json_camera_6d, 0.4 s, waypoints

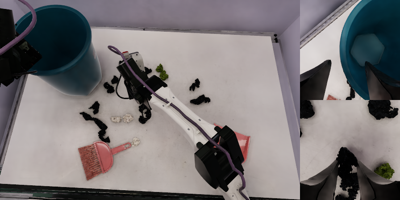R -50 -40 773, -18 -23 96, 96 -27 11, 31. L -358 -102 528, -53 -32 78, 68 -71 18, 60. Camera 763, 1 -34 -94
{"right": {"position": [-0.050, -0.040, 0.773], "rotation": [-0.233, -0.936, -0.265, 0.956, -0.270, 0.114], "gripper": 0.031}, "left": {"position": [-0.358, -0.102, 0.528], "rotation": [-0.499, -0.629, -0.596, 0.683, -0.709, 0.177], "gripper": 0.060}}

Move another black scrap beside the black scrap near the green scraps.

{"right": {"position": [-0.053, -0.043, 0.790], "rotation": [-0.202, -0.931, -0.305, 0.966, -0.241, 0.094], "gripper": 0.060}, "left": {"position": [-0.358, -0.102, 0.528], "rotation": [-0.498, -0.629, -0.597, 0.683, -0.709, 0.178], "gripper": 0.060}}
